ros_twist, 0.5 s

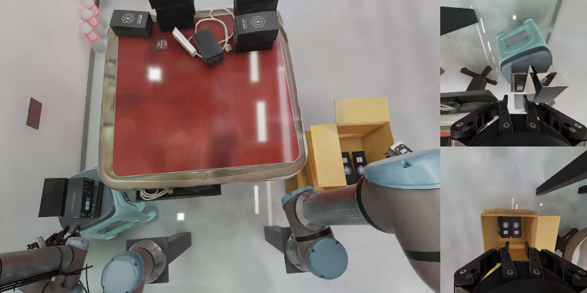R 277 -664 56, 22 -1 -97, 4 100 0, 40. L 140 646 -31, 71 0 -70, 7 100 6, 40. Camera 145 -33 1008, 28 2 -96, -8 -100 -4

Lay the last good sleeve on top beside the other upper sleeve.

right_twist: {linear: {x: 0.000, y: 0.000, z: 0.000}, angular: {x: 0.00, y: 0.00, z: 0.00}}
right_gripper: {position: 0.040}
left_twist: {linear: {x: 0.000, y: 0.000, z: -0.001}, angular: {x: 0.00, y: 0.00, z: 0.00}}
left_gripper: {position: 0.040}
